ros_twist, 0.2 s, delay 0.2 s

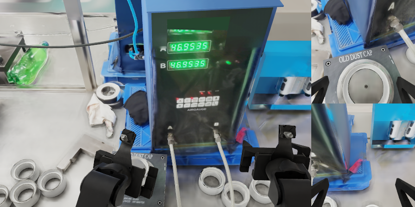R 436 -225 172, 93 0 -37, 0 -100 -1, 99. L 397 93 134, 71 -25 -66, -33 -94 0, 99. Camera 11 21 762, 69 3 -72, 3 -100 -1

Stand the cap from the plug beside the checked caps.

right_twist: {linear: {x: 0.000, y: 0.000, z: 0.000}, angular: {x: 0.00, y: 0.00, z: 0.00}}
right_gripper: {position: 0.099}
left_twist: {linear: {x: 0.000, y: 0.002, z: 0.000}, angular: {x: 0.00, y: 0.00, z: 0.00}}
left_gripper: {position: 0.099}
